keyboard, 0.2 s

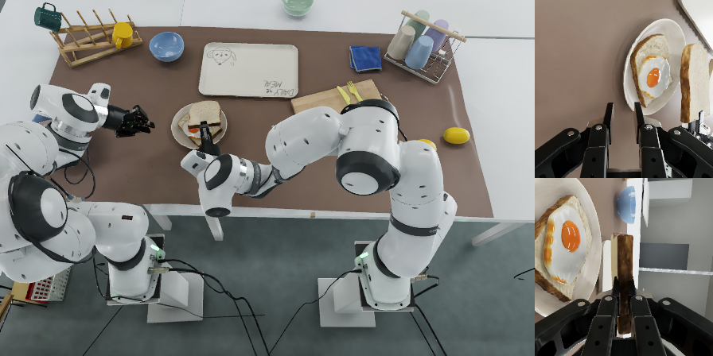R -198 1012 672, -22 20 95, -3 -98 20, 10. L -382 1021 670, 59 77 24, 70 -64 31, 24. Camera 1125, 1 90 43, 100 -1 0

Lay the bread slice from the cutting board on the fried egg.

R> a14 f7 s1 q3 x1 L> d6 f10 w2 x1
